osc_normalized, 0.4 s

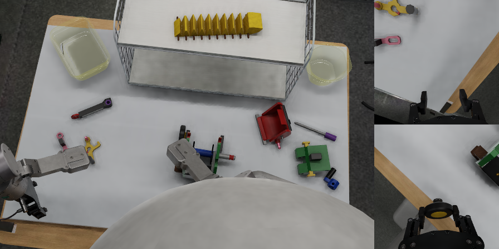R 209 51 83, -2 41 -91, 66 -68 -31, 47. L 216 372 66, 0 1 -100, -84 -54 0, 55. Camera 96 34 1021, 32 4 -95, 11 -99 0

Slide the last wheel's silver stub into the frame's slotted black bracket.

[0.156, -0.061, 0.210, 0.033, -0.223, 0.133, 0.03, 0.000, 0.000, 0.000, 0.000, 0.000, 0.000, -0.53]
